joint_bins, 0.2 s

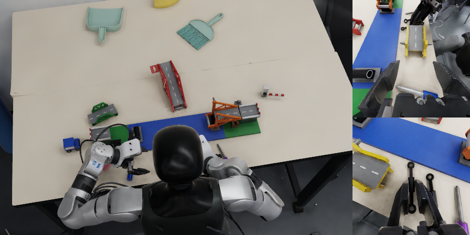R joints -11 -36 19 -46 64 63 -37, 225 -70 12, 62 34 -71, 47 -88 -1, 11. L joints -16 56 -11 -19 -20 19 -68, 207 88 45, 3 -81 -59, -100 -4 0, 68. Camera -355 48 1332, 48 -5 -87, -10 -100 0

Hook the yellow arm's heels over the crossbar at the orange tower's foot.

126 129 121 124 140 135 120 0 125 124 122 128 131 131 131 204
